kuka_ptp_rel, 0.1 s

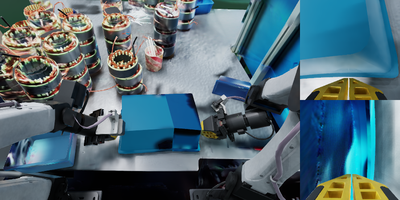R joints -25 101 42 -57 -51 -27, 211 -186 49, 9 82 -57, -13 -55 -82, 0. L joints -9 70 25 -24 37 80, 204 100 51, 19 -63 -75, -97 1 -26, 0. Camera -81 -1 569, 63 -2 -77, -2 -100 1

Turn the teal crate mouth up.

R: PTP_REL {A1 -0.47, A2 -0.72, A3 0.02, A4 -0.82, A5 0.04, A6 0.32}
L: PTP_REL {A1 0.00, A2 -1.10, A3 -0.10, A4 -0.75, A5 0.55, A6 -0.02}
L: GRIP(0.3)
